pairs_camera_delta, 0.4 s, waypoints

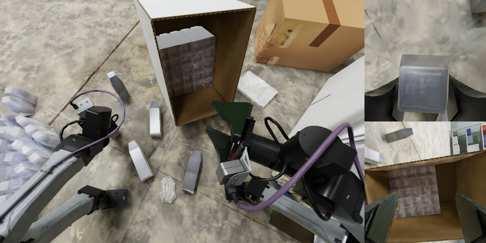R 76 -3 374, -89 -35 30, 3 -70 -71, 87. L -333 19 642, -45 -36 82, 83 -51 23, 50. Camera 728, 3 -37 -93

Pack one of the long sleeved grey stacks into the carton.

R: position x=+0 y=+0 z=+0 rotation rx=-0.1 ry=+0.0 rz=+0.1 | L: position x=+58 y=-21 z=-85 rotation rx=+7.4 ry=+24.8 rz=-3.9 grip=-42
